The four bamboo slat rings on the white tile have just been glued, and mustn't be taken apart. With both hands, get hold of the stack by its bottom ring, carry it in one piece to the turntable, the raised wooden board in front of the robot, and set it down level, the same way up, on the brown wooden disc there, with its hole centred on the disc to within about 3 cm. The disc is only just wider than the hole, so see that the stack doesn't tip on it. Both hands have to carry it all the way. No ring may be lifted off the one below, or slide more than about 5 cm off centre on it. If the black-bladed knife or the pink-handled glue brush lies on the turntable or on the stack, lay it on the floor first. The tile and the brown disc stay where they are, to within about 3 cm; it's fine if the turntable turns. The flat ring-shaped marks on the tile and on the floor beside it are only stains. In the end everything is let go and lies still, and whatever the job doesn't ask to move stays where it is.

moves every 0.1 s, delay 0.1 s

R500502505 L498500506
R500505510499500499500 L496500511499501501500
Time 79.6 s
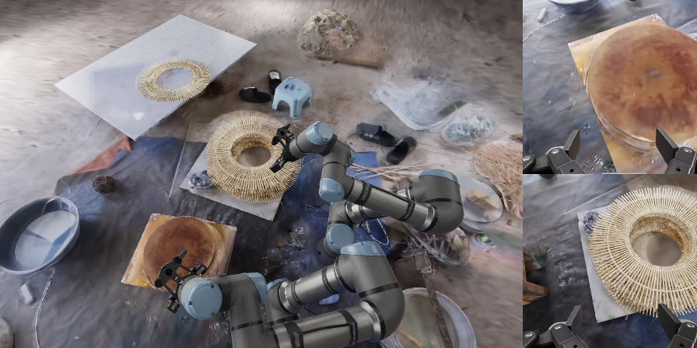C556 R511717409458587525556502583088 L434717290457587526554501584088

R500507515 L494500517499502502500
R500510518499500498500 L492501520499503502500
R500510520499500498500 L492501522499503502500
R500510521499500497500 L492502523499503502500
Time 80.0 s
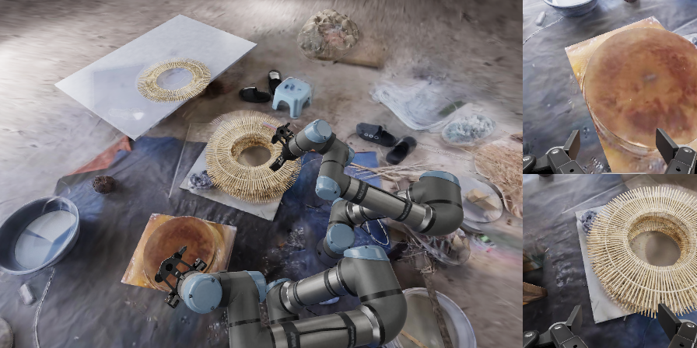C556 R511718413459588525556502583088 L432716294457586526555503583088

R500510522498500497500 L492502523499503502500
R500510521 L492502523499503502500
R500510521 L495502523499504503500
R500510521498500498500 L498502524499504504500
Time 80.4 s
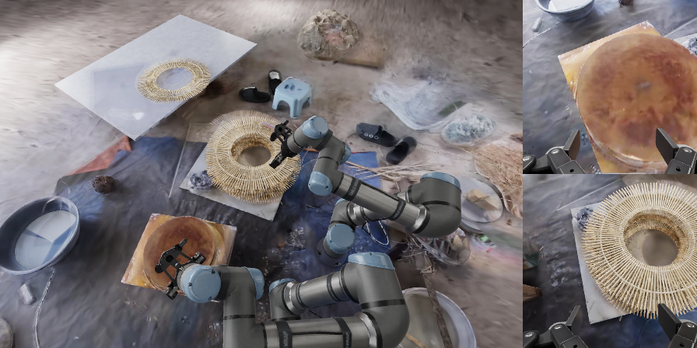C556 R511721418461589524556502583088 L431717300456586527558504582088

R500509521 L501502524498505504500
R501509521 L503502524498505504500
R501509521499500498500 L504502524498506504500
R501509521 L504502524498506505500
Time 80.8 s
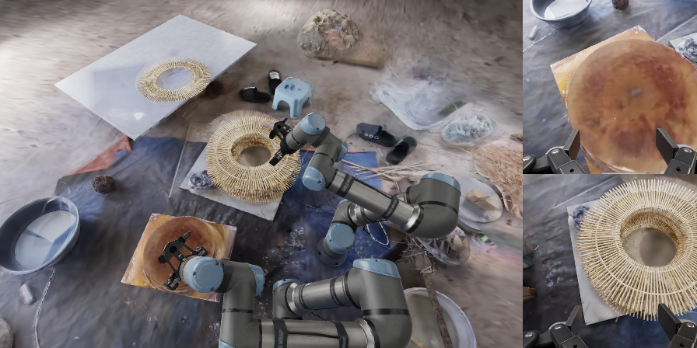C556 R511723423463590523556502583088 L431717306454584527561508579088

R500510521499500498500 L505502524498506505500
R500510521498500498500 L505502525498506505500
R500508517 L504502519498504504500
R500508517499500498500 L505502519498505504500
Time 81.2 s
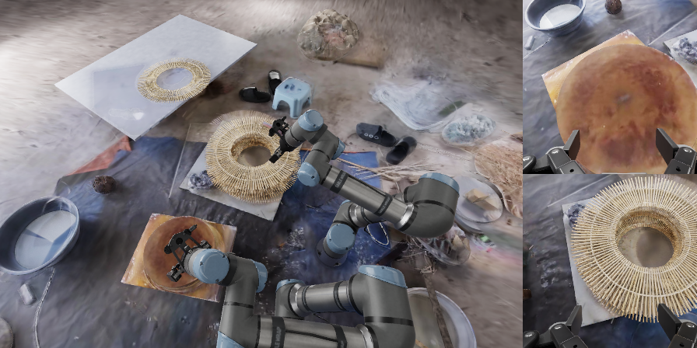C556 R511726428464591522556502583088 L432717311452583528564512576088

R500508517 L506503519498505504500
R500508519499500498500 L507503520498505504500
R500509520 L508504521498506505500
R500509521498500498500 L509504522498506505500
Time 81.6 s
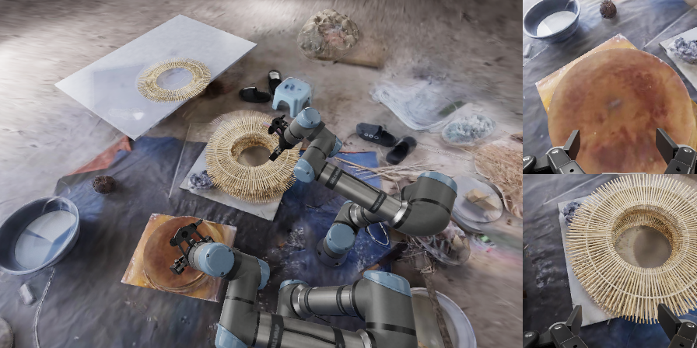C556 R511728432466591521556502583088 L433717316450582529567515573088

R500509521 L509504523498506505500
R500510522498500497500 L510504523498507505500
R500509521 L509504522498506505500
R500510521 L510504522498506505500
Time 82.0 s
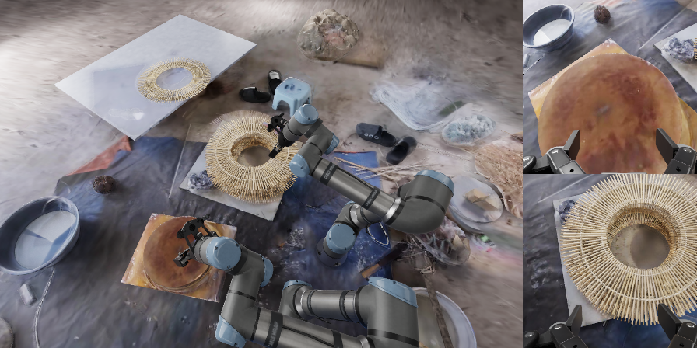C556 R511730437467592520556502583088 L436718321448580530570519569088

R501510521499500498500 L510505522497506505500
R500510522499500498500 L511505522497507505500
R500510522499500498500 L511506522497507505500
R500510523498500498500 L511506521497507505500
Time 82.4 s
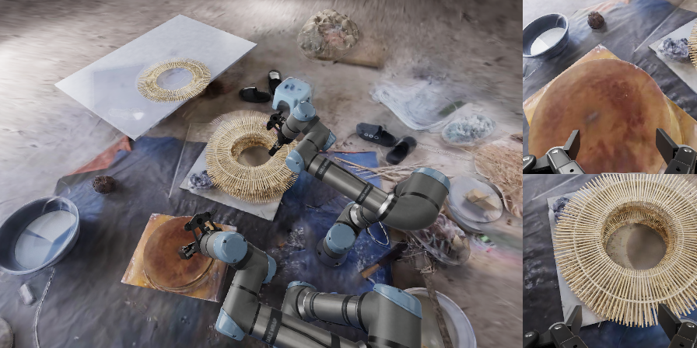C556 R512733442469593519556502583088 L438719327446578531572524565088

R500511523498500498500 L511506521498507506500
R501511523498500497500 L511506521498507506500
R501510521 L510505519498506505500
R501509520 L511506519498506505500
